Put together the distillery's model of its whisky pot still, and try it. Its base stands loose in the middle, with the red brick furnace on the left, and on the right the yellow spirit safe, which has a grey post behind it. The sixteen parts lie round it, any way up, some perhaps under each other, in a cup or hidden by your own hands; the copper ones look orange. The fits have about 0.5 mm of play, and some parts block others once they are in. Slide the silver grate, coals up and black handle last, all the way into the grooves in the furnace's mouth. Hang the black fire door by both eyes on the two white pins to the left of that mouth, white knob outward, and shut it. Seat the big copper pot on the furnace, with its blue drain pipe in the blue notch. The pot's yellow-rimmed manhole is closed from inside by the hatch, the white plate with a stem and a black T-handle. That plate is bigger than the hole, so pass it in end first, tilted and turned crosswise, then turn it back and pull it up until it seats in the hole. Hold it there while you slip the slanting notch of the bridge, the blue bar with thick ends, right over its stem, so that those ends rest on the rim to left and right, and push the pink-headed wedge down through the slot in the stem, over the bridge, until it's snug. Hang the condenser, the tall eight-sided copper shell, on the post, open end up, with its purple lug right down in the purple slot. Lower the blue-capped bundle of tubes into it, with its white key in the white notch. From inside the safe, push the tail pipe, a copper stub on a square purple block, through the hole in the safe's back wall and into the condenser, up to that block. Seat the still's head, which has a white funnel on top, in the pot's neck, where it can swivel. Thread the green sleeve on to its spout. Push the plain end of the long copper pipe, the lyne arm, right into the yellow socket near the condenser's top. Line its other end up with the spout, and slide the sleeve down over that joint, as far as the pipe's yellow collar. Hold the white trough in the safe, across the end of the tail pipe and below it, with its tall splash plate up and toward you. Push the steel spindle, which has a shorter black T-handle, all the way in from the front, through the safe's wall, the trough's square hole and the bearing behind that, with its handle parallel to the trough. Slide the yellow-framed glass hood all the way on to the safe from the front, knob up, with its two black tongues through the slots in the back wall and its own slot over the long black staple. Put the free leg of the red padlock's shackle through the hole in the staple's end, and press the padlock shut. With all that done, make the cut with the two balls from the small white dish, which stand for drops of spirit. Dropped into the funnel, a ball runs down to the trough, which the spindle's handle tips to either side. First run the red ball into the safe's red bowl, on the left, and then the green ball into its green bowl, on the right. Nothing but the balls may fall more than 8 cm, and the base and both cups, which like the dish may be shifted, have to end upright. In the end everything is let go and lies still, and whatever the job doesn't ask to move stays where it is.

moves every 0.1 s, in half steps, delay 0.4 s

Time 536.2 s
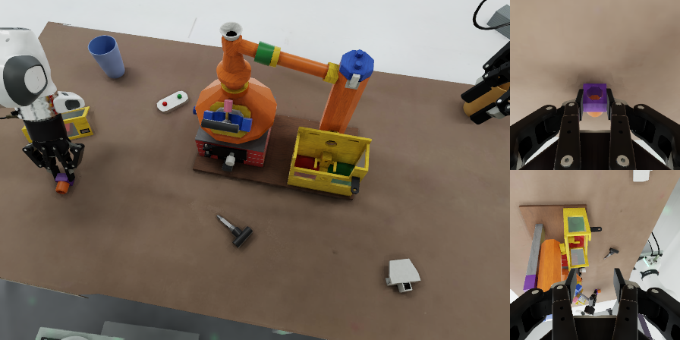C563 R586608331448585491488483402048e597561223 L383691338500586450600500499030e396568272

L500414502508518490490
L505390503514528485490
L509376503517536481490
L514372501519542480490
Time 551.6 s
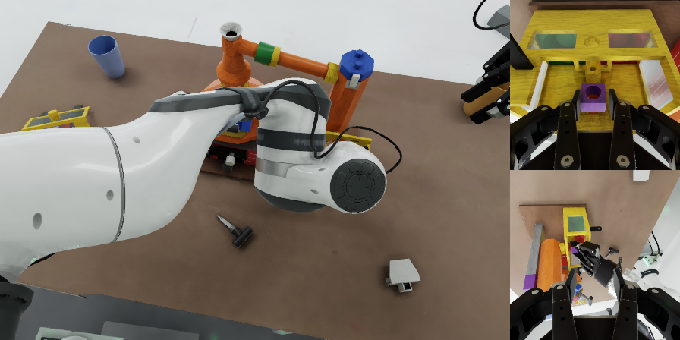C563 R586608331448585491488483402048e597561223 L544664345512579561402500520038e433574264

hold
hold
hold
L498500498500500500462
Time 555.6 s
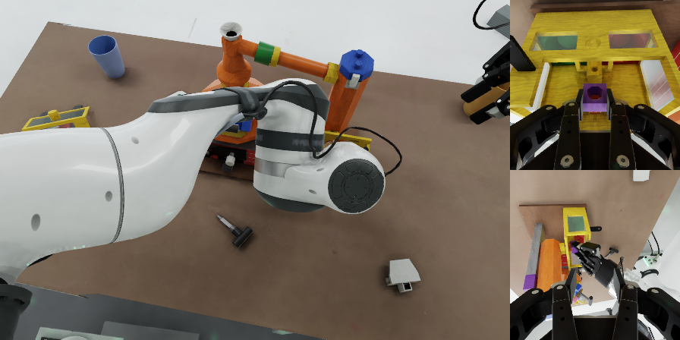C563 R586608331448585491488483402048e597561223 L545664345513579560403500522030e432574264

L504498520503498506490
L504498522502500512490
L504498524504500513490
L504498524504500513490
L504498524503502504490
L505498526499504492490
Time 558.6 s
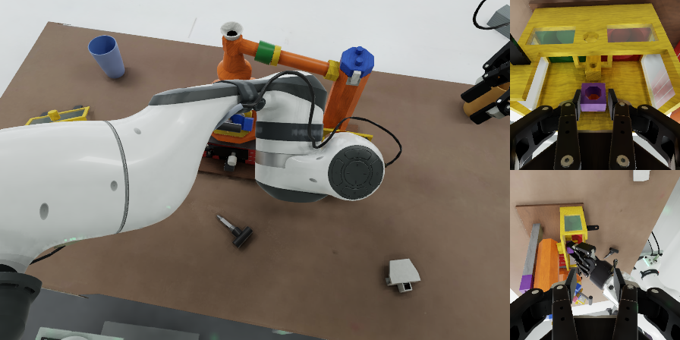C563 R586608331448585491488483402048e597561223 L545663348514579559402501521041e433575265

L505500493
L505502493
L503502493
L501502494
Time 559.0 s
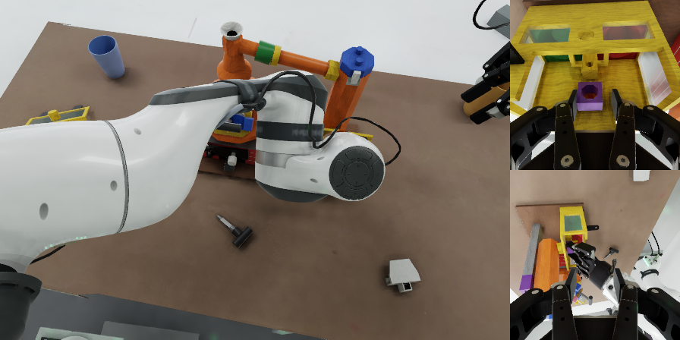C563 R586608331448585491488483402048e597561223 L545663349513579560402500521045e433575265

L499502496
hold
hold
hold
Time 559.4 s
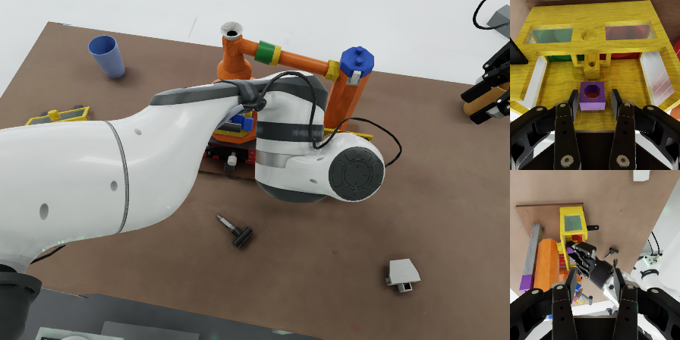C563 R586608331448585491488483402048e597561223 L546663348514579560402500522045e433575265

hold
L497490492
L494482487
L491468475
L486458468
L491456453496492501500
L495458440494488503500
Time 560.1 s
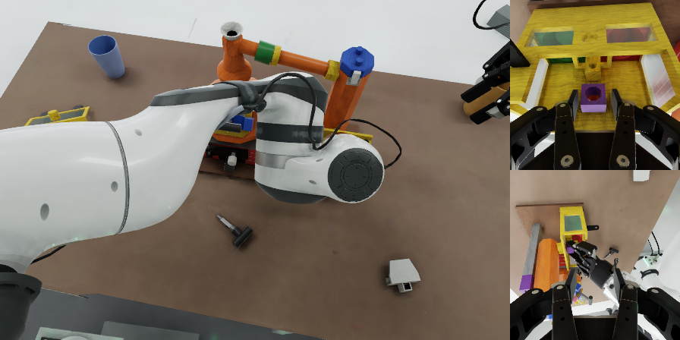C563 R586608331448585491488483402048e597561223 L546663348514579560403501523045e433575265

L515474426491482504540
L534490419488478502540
L538500430488478500540
L551512436488478500529
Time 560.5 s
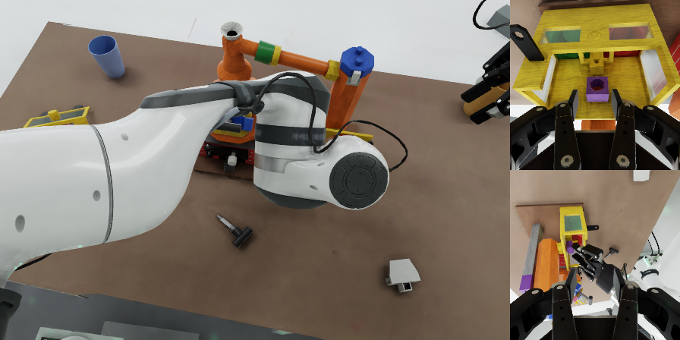C563 R586608331448585491488483402048e597561223 L546658344515578561403501523045e431573262

L561526442486478501517
L572538440484476499505
L562538458486480499500
L563540454488482500500
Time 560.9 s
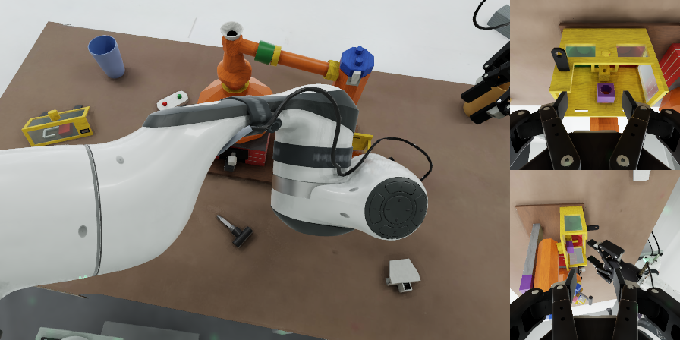C563 R586608331448585491488483402048e597561223 L549654332510580560401500516077e433572259

L562540448488482500500
L566540437486482501500
L555534447488484500500
L555534443488486500500
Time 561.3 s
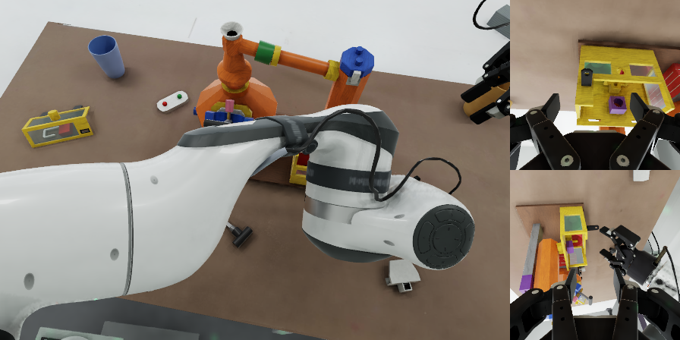C563 R586608331448585491488483402048e597561223 L556656323506581558400501508087e439576258

L554536437488486502500
L556538427488484502500
L546534441490486502500
L547536436490488502500
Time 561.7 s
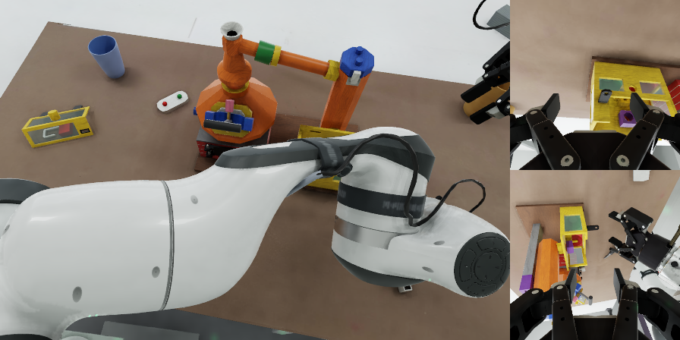C563 R586608331448585491488483402048e597561223 L563660315503583556400501503087e446581258

L547538433490488502500e552558497
L547540424490488502500e555564492
L540534442492488501500
L541536444494490501500
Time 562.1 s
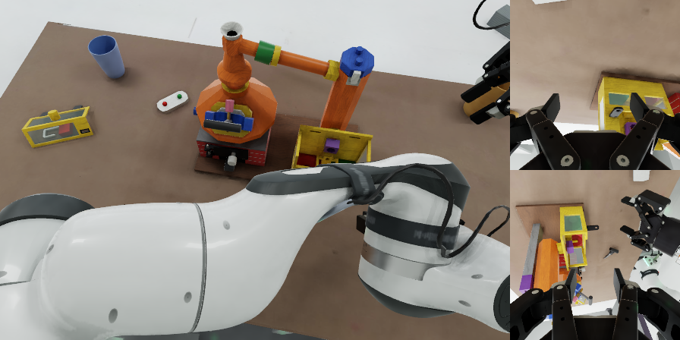C563 R586608331448585491488483402048e597561223 L570663306501584555400501500087e452585256

L540540442496490501500
L541544434496490501500
L540550428496490503500
L536552432498490502500
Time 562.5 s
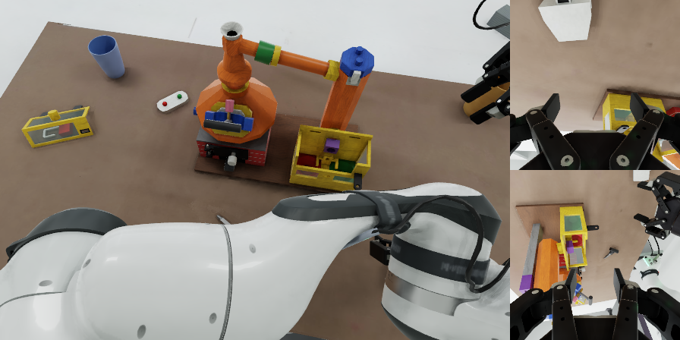C563 R586608331448585491488483402048e597561223 L575666295499585552400501497087e457590254

L533550445498492502500
L526542465498492502500
L518540478498492502500
L514538487498492502500
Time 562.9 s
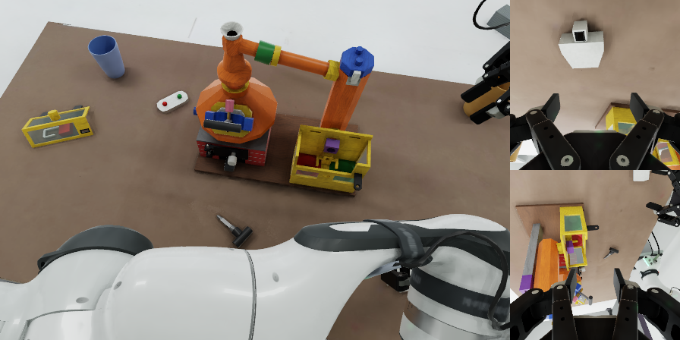C563 R586608331448585491488483402048e597561223 L579671284498586551400501495087e461595251

L512536490498492502500
L510534490500494502500
L510532490500494502500
L507526495500494502500
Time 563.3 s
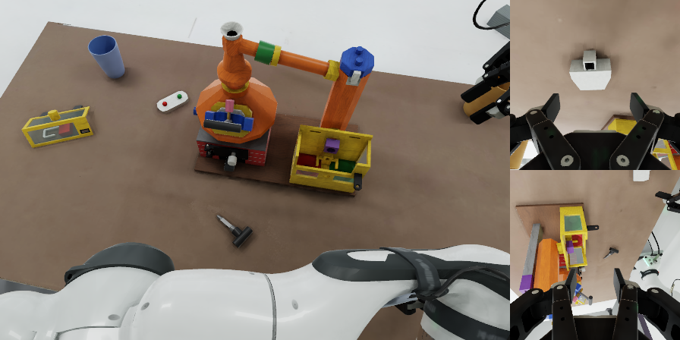C563 R586608331448585491488483402048e597561223 L583676277498586551400501494087e465600248

L506526499500494502500
L505526503500494502500
L505530505500494502500
L505528505500494502500
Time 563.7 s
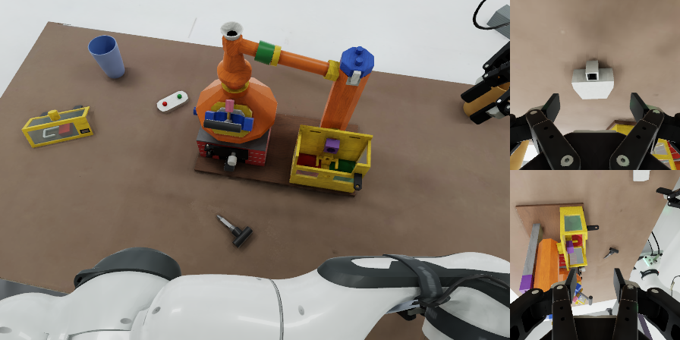C563 R586608331448585491488483402048e597561223 L584679275497586550400500494087e467603247

L507524505500494500500
L507520505
L507516503
L507514503
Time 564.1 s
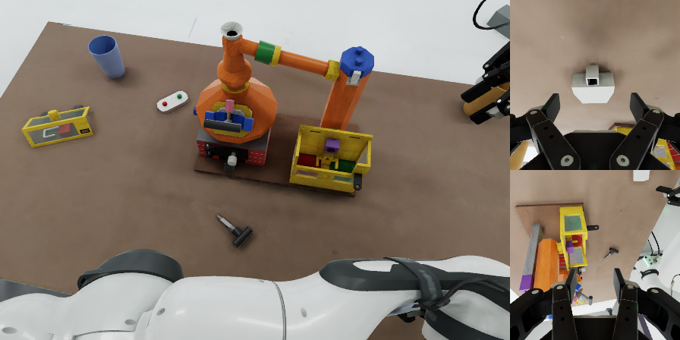C563 R586608331448585491488483402048e597561223 L584681274497586550400500494087e467604247

L507514503
L507514503
L505512503
L502506502
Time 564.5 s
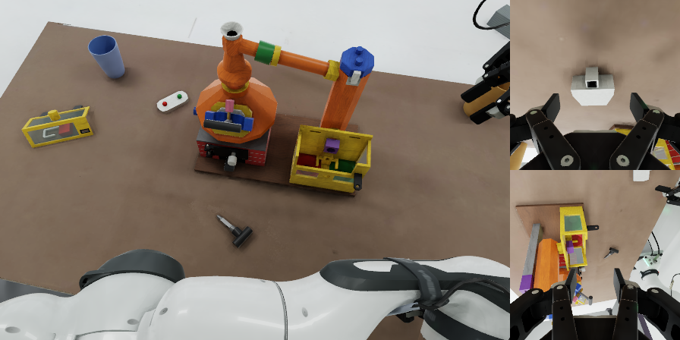C563 R586608331448585491488483402048e597561223 L584682274496586550400500493087e468604247

hold
L498496500
L496494501
L496496501
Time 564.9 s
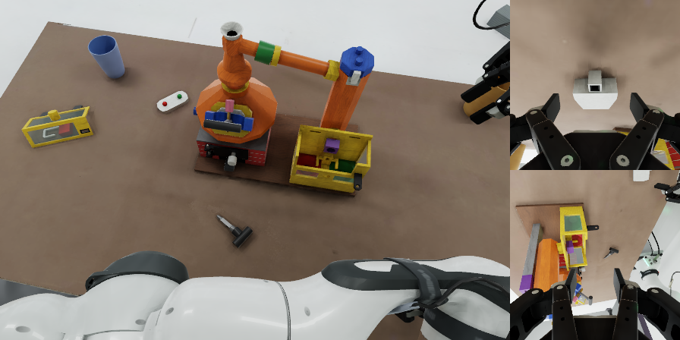C563 R586608331448585491488483402048e597561223 L585684275496587550400501492087e468606247

L496498503
L496498503
hold
hold
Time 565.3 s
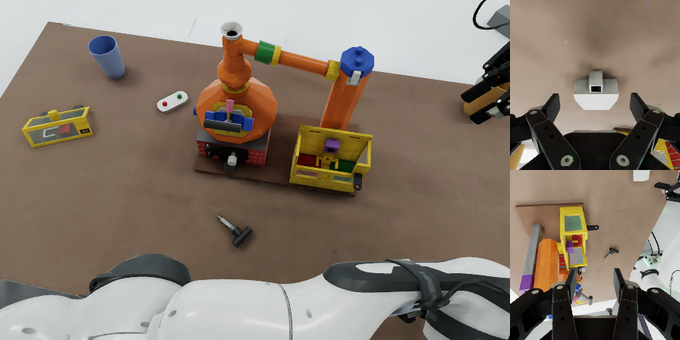C563 R586608331448585491488483402048e597561223 L585684275496586550400500491087e469607246

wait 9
L496506503
L495512505
L496522513
L499530516
L503526514
L506528513
L508526511
L510528510
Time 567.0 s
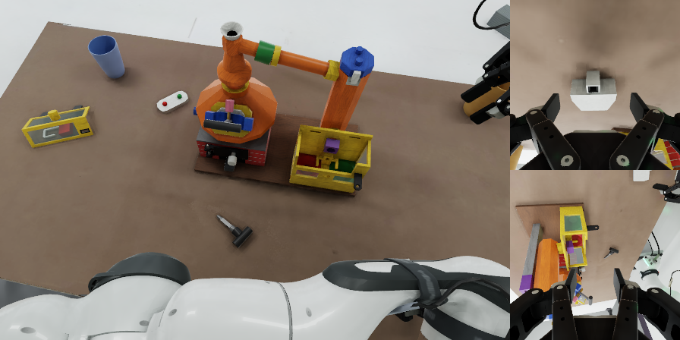C563 R586608331448585491488483402048e597561223 L584685276494586550400499491087e469607247

L512528508
L512528508
L514528508
L514528508
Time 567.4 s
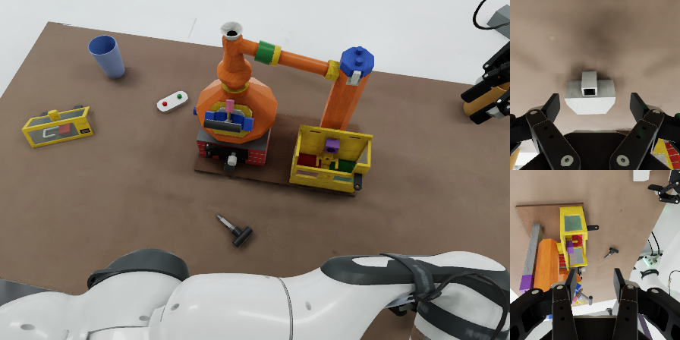C563 R586608331448585491488483402048e597561223 L583688278494586551400498491087e469607248

L515526505
L515522503
L516520499
L516518499
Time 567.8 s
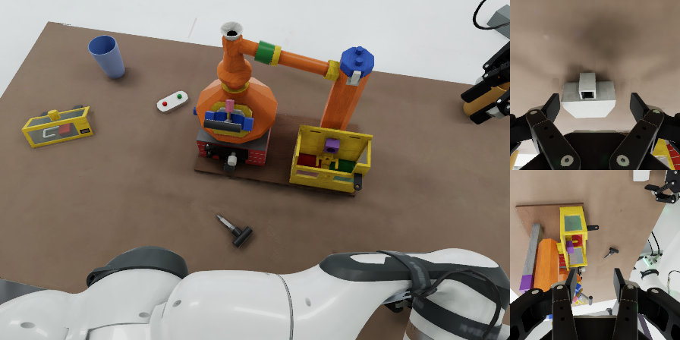C563 R586608331448585491488483402048e597561223 L582690279494586551400498491087e469607249

L518516499
L518516499
L514516499
L512512500
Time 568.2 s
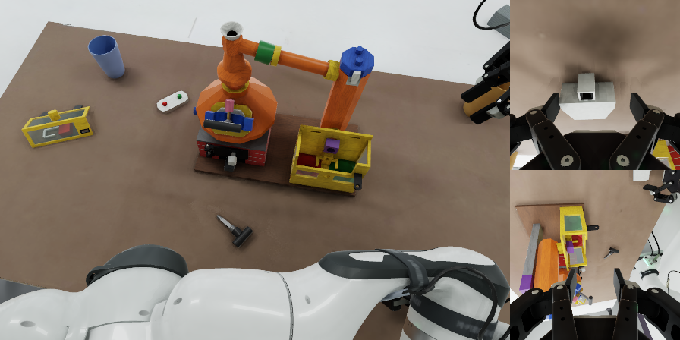C563 R586608331448585491488483402048e597561223 L582691280494586551400498491087e469607249

L508506501
L508500499
L506496499
L504496497
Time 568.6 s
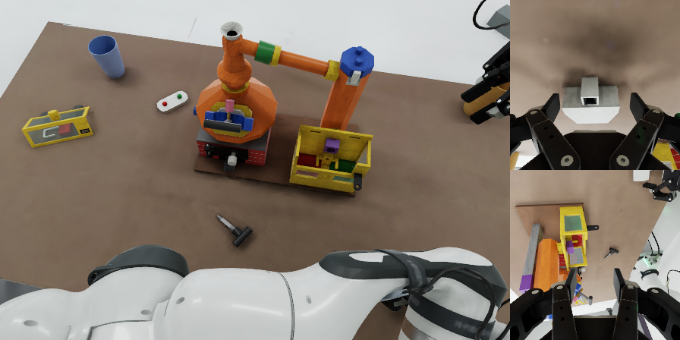C563 R586608331448585491488483402048e597561223 L583692280495586551400499492087e469608249

L501498496
L499500494
L497500494
L497500496
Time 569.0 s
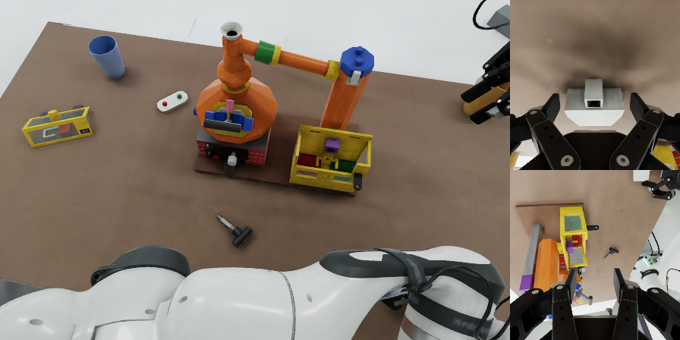C563 R586608331448585491488483402048e597561223 L584693280496586550400500491087e469609250

hold
hold
hold
hold
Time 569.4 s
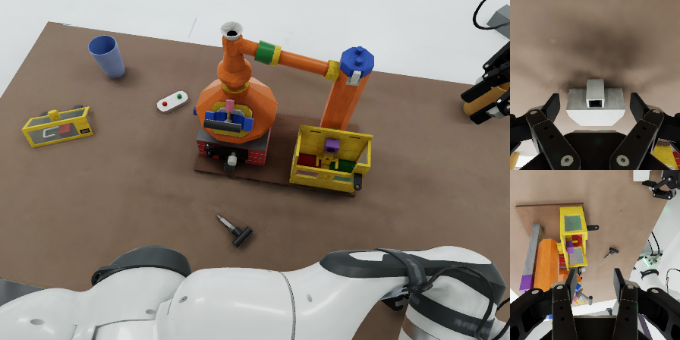C563 R586608331448585491488483402048e597561223 L584693280496586550400501491087e469609249

hold
L498498500500498502460
L498498500500498502460
L500500500500500502460
L502500500500500500460
L502502500500500500460
L500502502500500500460
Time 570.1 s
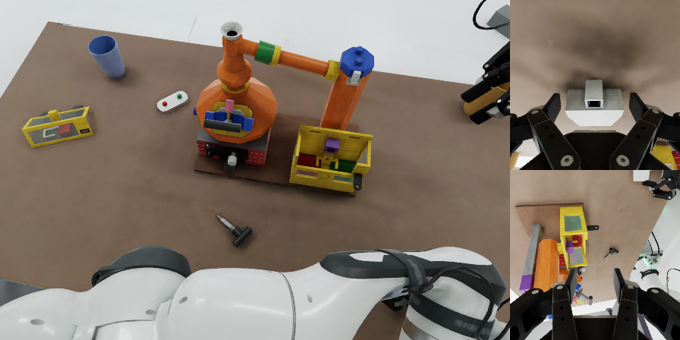C563 R586608331448585491488483402048e597561223 L584693280495586550400500491078e469609249

L500502502500500500460
hold
hold
hold
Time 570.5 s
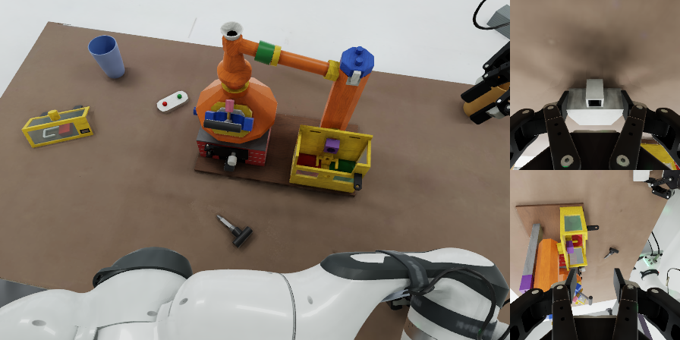C563 R586608331448585491488483402048e597561223 L584693280495586550400500490065e470610249

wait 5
L500486500
L500472500
L489448504508504501490
L478424504514506501490
R489500496498500498500 L453414509525508502490
R476500492 L427410511531510501490
R472500491496500501500 L415420511531508501490
R457500486494502501480 L397428517531506501490
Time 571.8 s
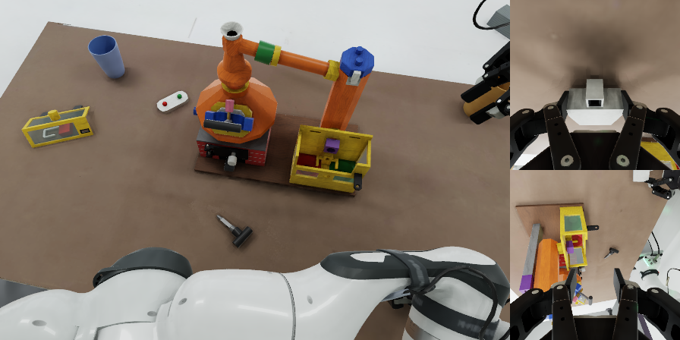C563 R586608331448585491488483402048e597561223 L584691281495586551400500490065e469609249

R446502481492504501480 L388436522532506498490
R435502477490504502480 L383442527532508498490
R448502481492504501494 L400456522524506498490
R441504478490504502500 L398456523524506498490
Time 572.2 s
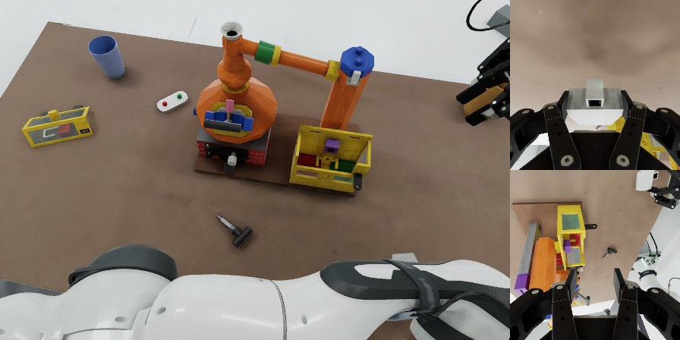C563 R584608330448585490490482402048e597561222 L580681282497579562400500495065e465600247

R435506477490506502500 L398450523524508496490
R422508474488506502500 L392446524528508495490
R435506477490506502500 L406454517522508496490
R433506476490504502500 L402450518522508496490
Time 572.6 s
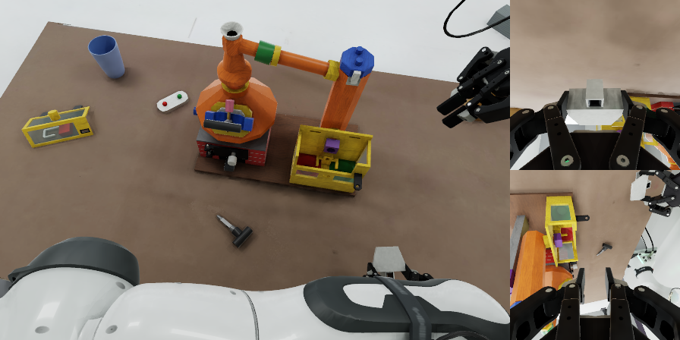C563 R575609328448584486491479403027e597560220 L568674284498569573400499497065e457588246

R430506474488504502500 L400448520524508496490
R420508472486506503500 L392444524528508497490
R435506479491506504500 L406454517522506496490
R429506478491506504500 L399452516524506498490
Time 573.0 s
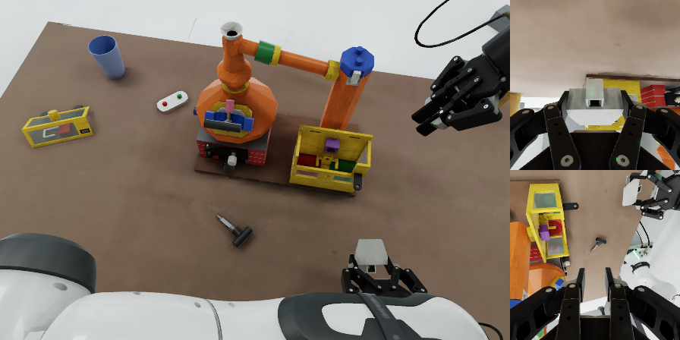C563 R564610324447583483491474404027e597560218 L558669287500559581400499500065e449580244

R425504477489506506500 L396446519526506497490
R414504473487506506500 L386440521530506497490
R429500480489508506500 L401450516524506498490
R423500481487508508500 L397450517524506498490
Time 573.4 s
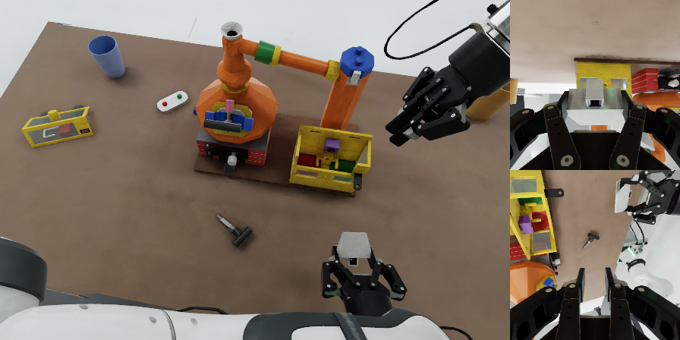C563 R554612320447582479492470405027e596559217 L549663290503549587400499503065e441573242

R417498481485508509500 L393446517526506497490
R406498476484508511500 L386444521528506497490
R424498485487508508500 L403454516522504498490
R422504484487508508500 L401456514522504498490
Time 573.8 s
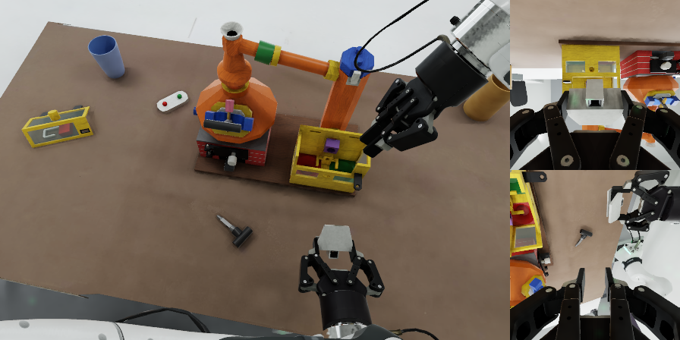C563 R544614316448582475492466406027e595559216 L539657292505538592400498506065e434569240

R418508482485508509500 L397454517524506498490
R413512481483508509500 L395454517526506497490
R413522479483508509500 L391460518526506497490
R421530482483508509500 L393464515524506498490
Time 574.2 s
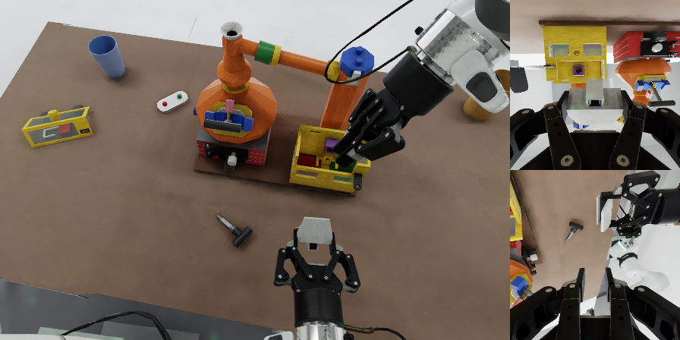C563 R533615312448580471493462408027e594559215 L528652295507527596400497508065e426565237

R432534486485508509500 L403470514522504498490
R444534492487508506500 L417476511516504499490
R455530498487510506500 L430482509512504498490
R460524503489510506500 L442484506509504496490
